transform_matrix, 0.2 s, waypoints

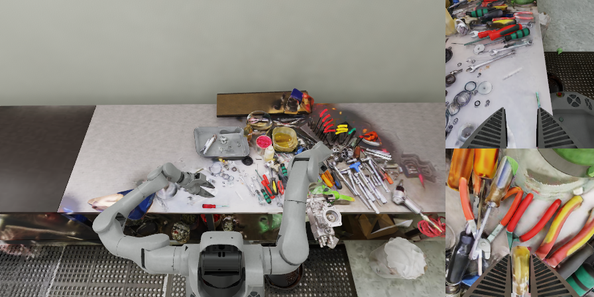R 607 -486 61, 27 0 -96, -66 72 -19, 25. L 412 67 123, 1 -62 -78, -100 -1 0, 44. Camera -126 -15 1429, 53 2 -84, 1 -100 -2
right matrix: -0.697 -0.664 0.271 0.607 -0.689 0.725 0.002 -0.486 -0.198 -0.185 -0.963 0.061; gripper: 0.025
left matrix: 0.007 -1.000 0.010 0.412 -0.782 -0.012 -0.624 0.067 0.624 -0.003 -0.782 0.123; gripper: 0.044

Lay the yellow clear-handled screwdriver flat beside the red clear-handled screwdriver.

right matrix: -0.690 -0.666 0.281 0.601 -0.695 0.719 -0.003 -0.484 -0.200 -0.198 -0.960 0.092; gripper: 0.000
left matrix: 0.019 -1.000 0.008 0.424 -0.786 -0.020 -0.617 0.055 0.617 0.005 -0.787 0.133; gripper: 0.046
